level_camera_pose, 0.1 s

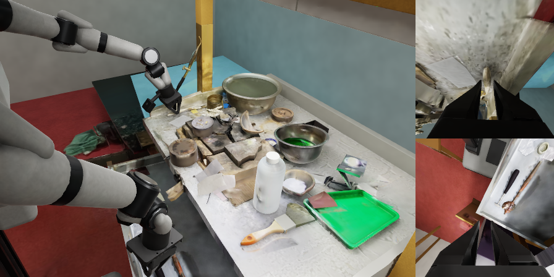R -123 624 398, -17 98 -10, 64 19 74, 22. L -130 619 1094, 24 94 24, -55 -7 83, 24. Camera 839, 0 57 82, 100 0 0
R469656349483598490564519574022 L468655524524594524445493583024

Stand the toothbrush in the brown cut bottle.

L468656524525594524445494583026
